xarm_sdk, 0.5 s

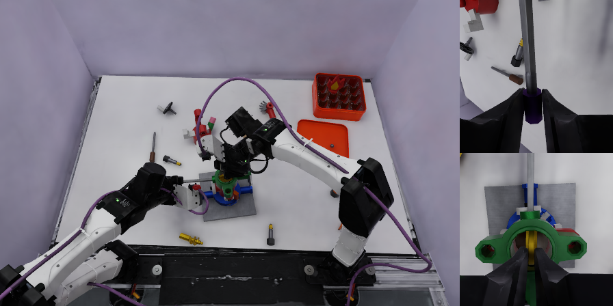R 247 21 150, -5 61 -79, 100 9 0, 6. L 233 195 120, 61 -36 -71, -77 -4 -64, 17. Camera -166 15 965, 51 0 -86, 0 -100 0
right.set_servo_cartesian([247.2, 21.2, 149.6, 179.9, -37.7, 95.0])
right.set_gripper_position(54)
left.set_servo_cartesian([233.2, 194.6, 119.8, -138.2, -17.5, -102.0])
left.set_gripper_position(166)

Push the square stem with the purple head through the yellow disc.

right.set_servo_cartesian([247.3, 20.3, 149.2, 179.9, -37.5, 94.9])
right.set_gripper_position(0)
left.set_servo_cartesian([235.7, 183.0, 120.6, -137.4, -18.1, -102.1])
left.set_gripper_position(0)
